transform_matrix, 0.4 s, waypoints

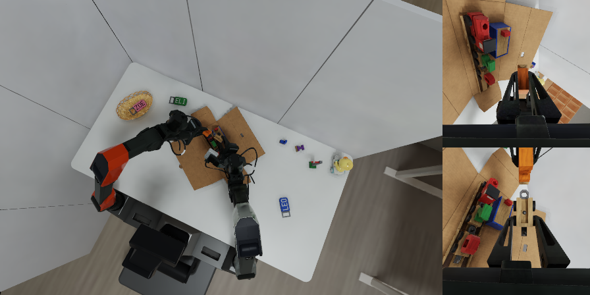R 439 -35 119, 67 63 -40, 65 -24 72, 29. L 444 44 139, 51 -56 -65, 65 -24 72, 13. Camera 224 -130 1103, 19 8 -98, 41 -91 0
right matrix: -0.359 0.652 0.668 0.439 0.741 -0.237 0.629 -0.035 0.568 0.721 -0.398 0.119; gripper: 0.029
left matrix: 0.563 0.652 0.508 0.444 0.790 -0.245 -0.562 0.044 -0.242 0.718 -0.653 0.139; gripper: 0.013

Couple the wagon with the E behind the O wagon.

right matrix: -0.362 0.650 0.668 0.440 0.740 -0.236 0.630 -0.035 0.568 0.722 -0.395 0.120; gripper: 0.018
left matrix: 0.564 0.655 0.503 0.442 0.787 -0.243 -0.567 0.028 -0.249 0.716 -0.652 0.137; gripper: 0.000
